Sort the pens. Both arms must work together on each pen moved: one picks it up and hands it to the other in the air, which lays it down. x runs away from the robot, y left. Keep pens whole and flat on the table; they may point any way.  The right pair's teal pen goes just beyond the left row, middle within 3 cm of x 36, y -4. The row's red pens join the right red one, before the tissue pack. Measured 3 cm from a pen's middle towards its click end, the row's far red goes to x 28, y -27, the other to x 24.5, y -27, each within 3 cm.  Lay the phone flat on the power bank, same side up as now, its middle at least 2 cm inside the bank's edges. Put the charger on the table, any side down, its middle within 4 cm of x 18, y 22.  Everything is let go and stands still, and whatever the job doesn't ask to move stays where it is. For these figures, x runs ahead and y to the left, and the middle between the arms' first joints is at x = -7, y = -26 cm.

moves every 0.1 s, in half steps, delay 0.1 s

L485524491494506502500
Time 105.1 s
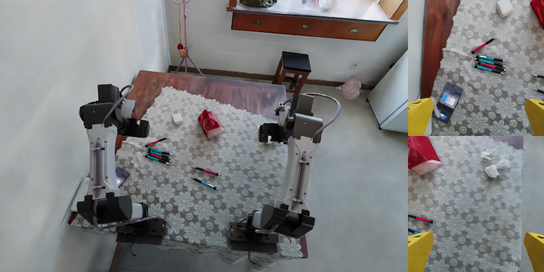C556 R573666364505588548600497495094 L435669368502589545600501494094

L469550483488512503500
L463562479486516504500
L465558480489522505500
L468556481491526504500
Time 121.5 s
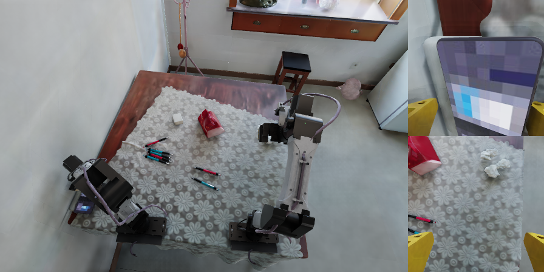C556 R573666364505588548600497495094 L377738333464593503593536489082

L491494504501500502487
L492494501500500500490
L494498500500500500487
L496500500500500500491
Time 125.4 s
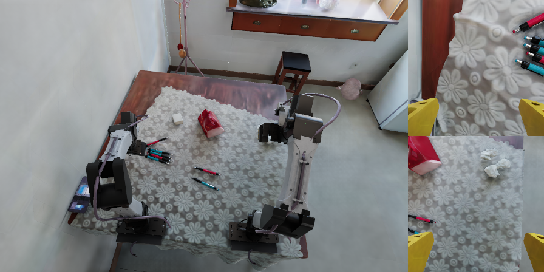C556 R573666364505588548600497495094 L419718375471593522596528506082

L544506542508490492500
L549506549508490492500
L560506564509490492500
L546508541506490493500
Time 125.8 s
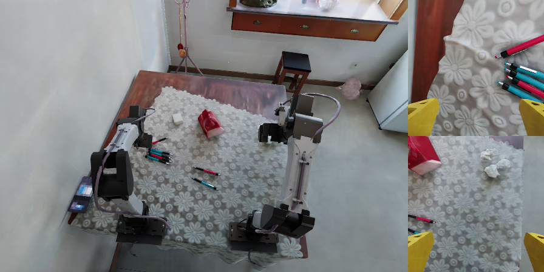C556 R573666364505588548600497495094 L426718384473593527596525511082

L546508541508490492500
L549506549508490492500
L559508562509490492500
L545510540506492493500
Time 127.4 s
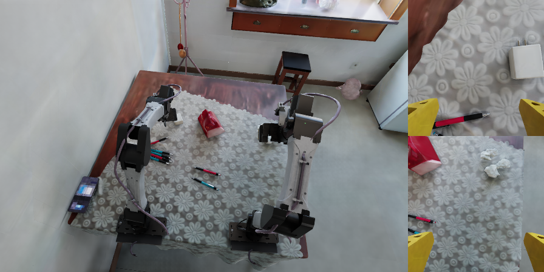C556 R573666364505588548600497495094 L452718424481587545596508526082

L545518535503492497500
L548516543505492496500
L553516549507492495500
L547524530500492496500
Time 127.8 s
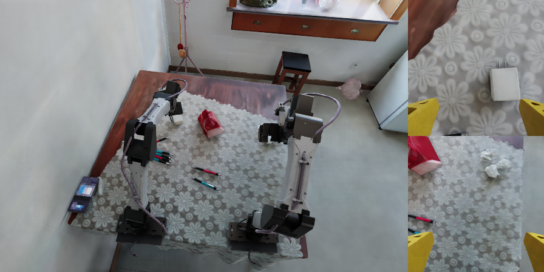C556 R573666364505588548600497495094 L458718434482584550596503529082

L537538517497494499500
L527544508497494499500
L526548504498494501500
L526544504
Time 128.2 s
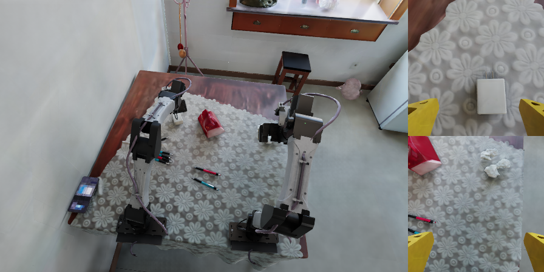C556 R573666364505588548600497495094 L462722439482584552595501532082

L525536502
L522532501
L522528501
L522530500499498503500
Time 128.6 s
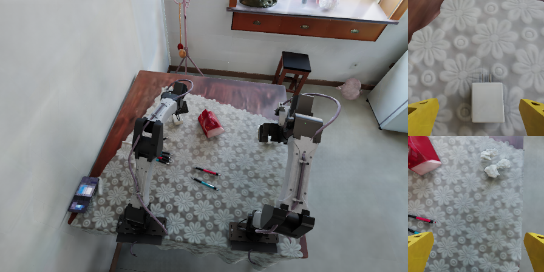C556 R573666364505588548600497495094 L463725441481584552594501533082

L523532499
L522530495
L518528492
L517520493
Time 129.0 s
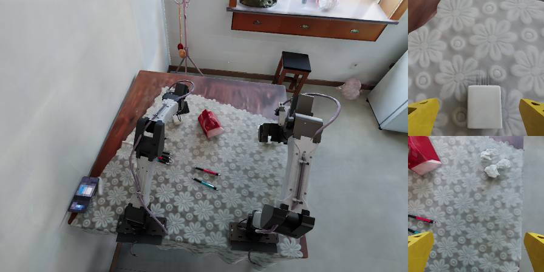C556 R573666364505588548600497495094 L464727442480583552594501533082

L517516493
L517516493
L516518491
L516520491
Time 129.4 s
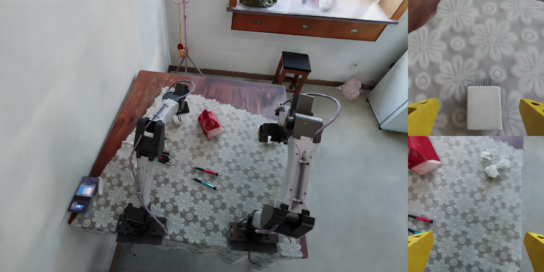C556 R573666364505588548600497495094 L464727443480583553594501534082

L518520490
L516520491
L516520491
L518520490
L515520489
L517520489
L515520489
L515520489
L517520489
L517520489
L515520489
L515520489
L515520489
L517520489
L515520489
L515520489
L517520489
L517520489
L515520489
L517540489497498499500
L517554489
L516572480493500499500
L511576469487500501500
L513576469486500502500
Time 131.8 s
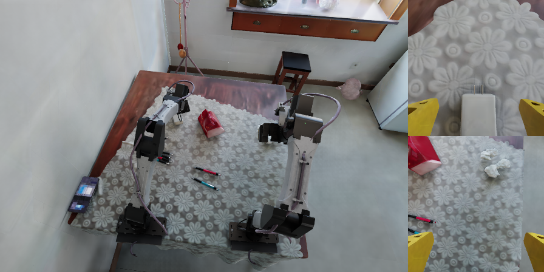C556 R573666364505588548600497495094 L465728446482580557594497534082

L513572469487500501500
L512570471487500501500
L513570469487500499500
L513568469487502499500
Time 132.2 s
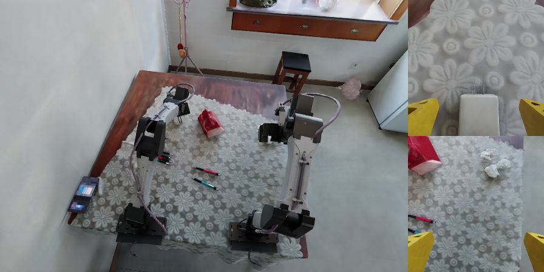C556 R573666364505588548600497495094 L465732445482580557594497534082

L513568469487502499500
L513568469487502499500
L513564469487502499500
L513560469485502500500
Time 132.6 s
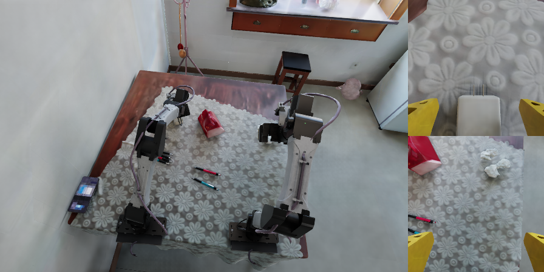C556 R573666364505588548600497495094 L465735446482579558594497534082

L513554469485502500500
L513550469487502499500
L514546470487502499500
L514548470487502499500
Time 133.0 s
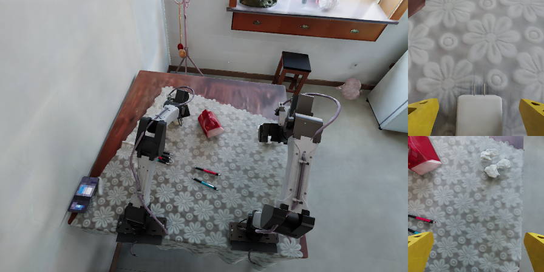C556 R573666364505588548600497495094 L465736445482580558594497534082

L514546470487502499500
L514546470487502499500
L514546470487502499500
L514546470487502499500
L514546470487502499500
L512542473488502498500
L513530479491502499500
L509514490
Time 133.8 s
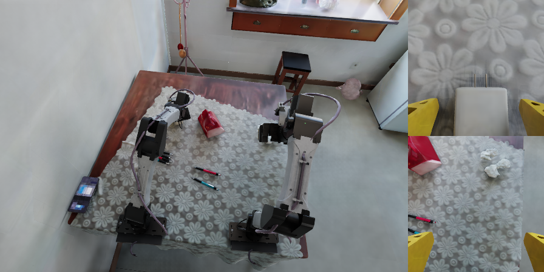C556 R573666364505588548600497495094 L466741443482582554594498534082

L504504494
L502502495
L502504495
L502504495
L502504495
L502504495
L502504495
L502504495
L503502497
L503502497
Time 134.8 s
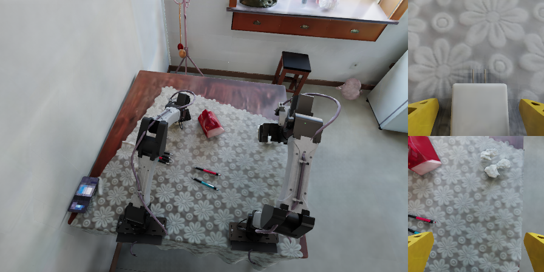C556 R573666364505588548600497495094 L466741442482583553594498534082

hold
hold
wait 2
L499500498500500500460
L500500500500500500460
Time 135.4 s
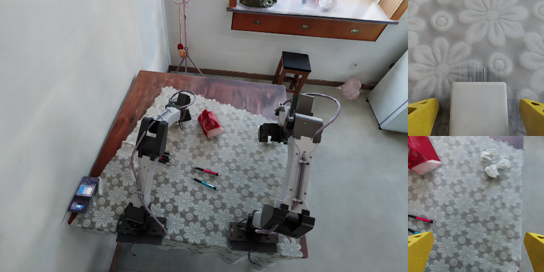C556 R573666364505588548600497495094 L467742442482583553594499534072

L500500500500500500460
L500500500500500500460
L500500500500500500460
L500500500500500500460
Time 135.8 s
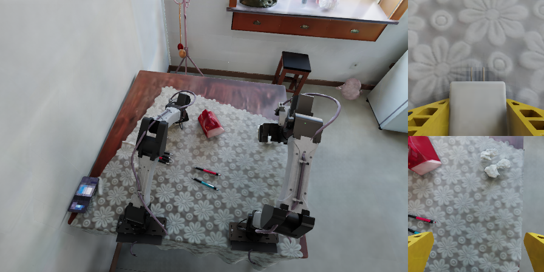C556 R573666364505588548600497495094 L467742442482583553594499534049

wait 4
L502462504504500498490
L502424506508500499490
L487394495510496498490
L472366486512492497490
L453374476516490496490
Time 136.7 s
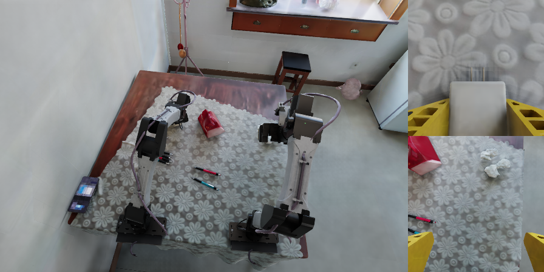C556 R573666364505588548600497495094 L466740438481585549594501534049

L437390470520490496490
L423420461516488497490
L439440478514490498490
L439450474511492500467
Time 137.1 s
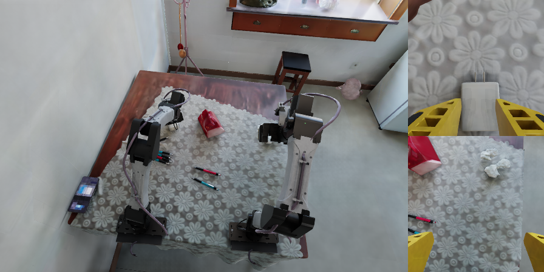C556 R573666364505588547600497495094 L459731431480584550592500538021

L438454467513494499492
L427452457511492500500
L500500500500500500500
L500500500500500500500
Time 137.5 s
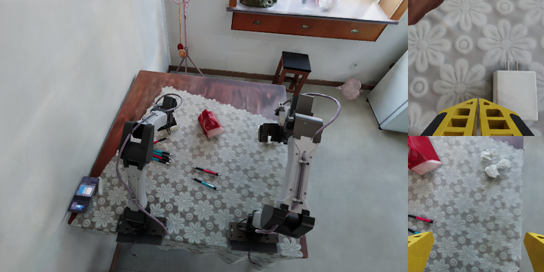C556 R573666364505588547600497495094 L451732423478585548591500542000

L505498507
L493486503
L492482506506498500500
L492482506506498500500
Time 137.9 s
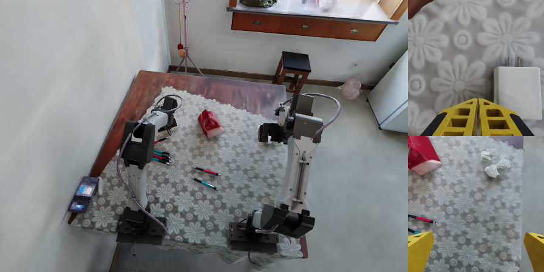C556 R573666364505588547600497495094 L452735423478586546591501541000

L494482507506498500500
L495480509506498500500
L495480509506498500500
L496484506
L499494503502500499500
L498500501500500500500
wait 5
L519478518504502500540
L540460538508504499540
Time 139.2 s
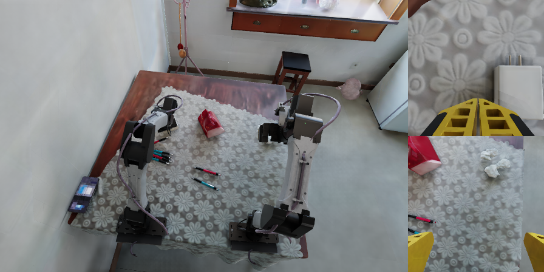C556 R573666364505588547600497495094 L452735422478586545591502541009

L543458545511504500540
L541464546513504499540
L528480530509502501533
L519488525507500501514
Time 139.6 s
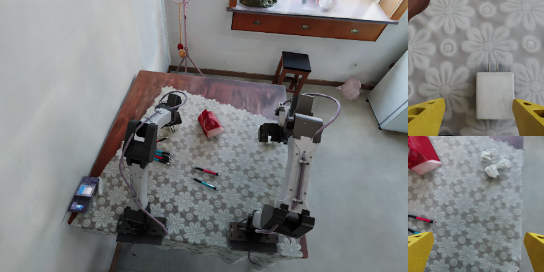C556 R573666364505588547600497495094 L457732427480585548592500539074

L517488525507500501500
L521482528509500501500
L519478529510500502500
L516478523510500502500
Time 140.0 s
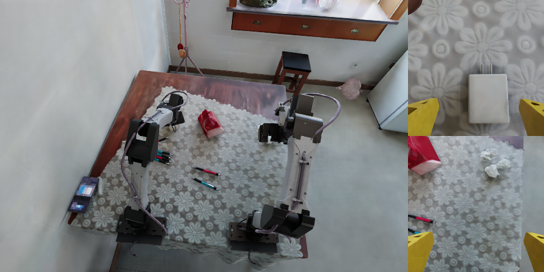C556 R573666364505588547600497495094 L459733428481585549593499538082

L510480519507498501500
L505482517507498501500
L503480518507498501500
L504482516508498503500
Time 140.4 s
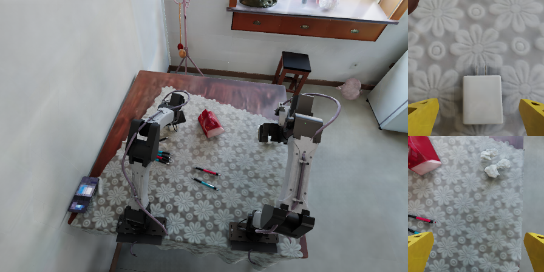C556 R573666364505588547600497495094 L460732429481585550593499537082

L504482516508498503500
L504482516507498501500
L503482516507498501500
L504482516508498503500
L504482516508498503500
L503482516508498503500
L504482516508498503500
L504482516507498501500
L504482516507498501500
L504482516508498503500
L504482516508498503500
L504482516508498503500
L504482516508498503500
L504482516508498503500
L504482516508498503500
L504484516507498501500
L501488513
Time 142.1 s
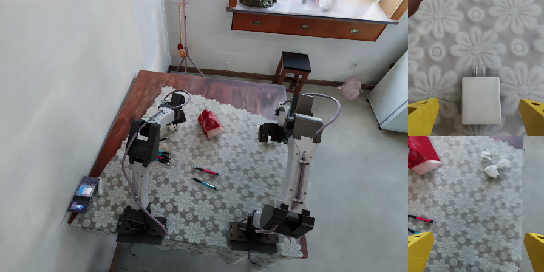C556 R573666364505588547600497495094 L461731430480584551593499538082

L499494507
L500498504
L500498504
hold
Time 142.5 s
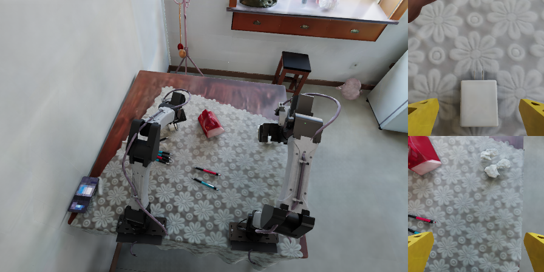C556 R573666364505588547600497495094 L461730431480583552592499538082

hold
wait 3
L500518500
L500532500
L498546494
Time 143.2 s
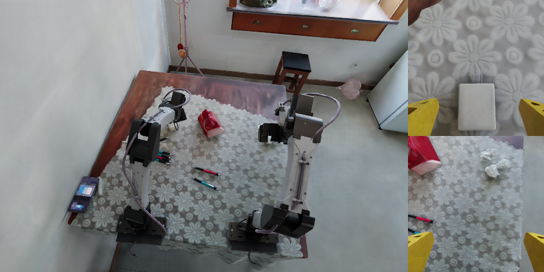C556 R573666364505588547600497495094 L461730433480582554592497538082

L496544484493500503500
L493548479490500502500
L493548477490500502500
L494550476490500502500
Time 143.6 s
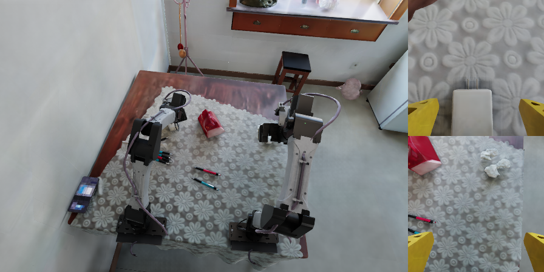C556 R573666364505588547600497495094 L462733434480581555592496538082

L494550474490500502500
L494548476490500502500
L494546476492500501500
L494546476492500501500
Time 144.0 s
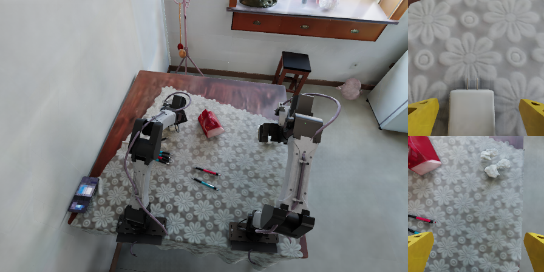C556 R573666364505588547600497495094 L462736434480581555592496539082

L494542474490500502500
L494536474490500502500
L494530476490500502500
L494528476490500502500
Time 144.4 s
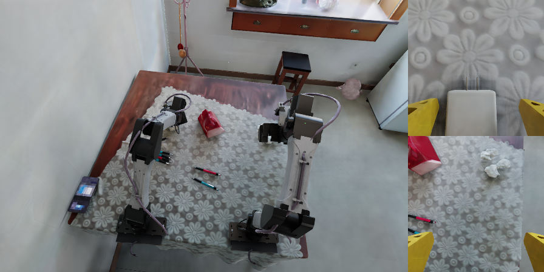C556 R573666364505588547600497495094 L462738434480581555592496539082

L494526476492500501500
L494526476492500501500
L494526476490500502500
L494524476493500503500
L495524478493500503500
L494526476490500502500
L495526478490500502500
L495524478492500501500
L495524478492500501500
L495524478492500501500
L495522478492500501500
L495524478492500501500
L495524478492502501500
L495522478492502501500
L495524478490502502500
L495524478492500501500
L495522478492500501500
L497522477492502501500
L495522478492502501500
L495524478492502501500
L495522478492502501500
L494530470488502503500
L493538464486502504500
L494542459484502504500
L493538462486502504500
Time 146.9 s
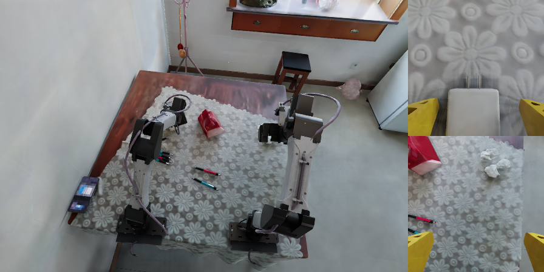C556 R573666364505588547600497495094 L461740433480582554592497539082

L494530470488502503500
L495526472488502503500
L497514484494502500500
L500504494498500501500
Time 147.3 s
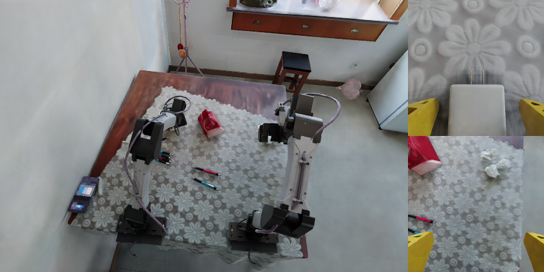C556 R573666364505588547600497495094 L461741432479582553592498539082

L500504494
L499506492
L499506492
L499506492
L501506491
L501506491
L499506492
L499506492
L501506491
L501506491
L501506491
L501506491
L501506491
L499506492
L499506492
L499506492
L497506493
L497506493
L499506492
L499506492
L497506493
L499506492
L497506493
L497506493
L497506493
L499506492496502502460
L499506492496502502460
L500506494498500501460
L500504494497500499460
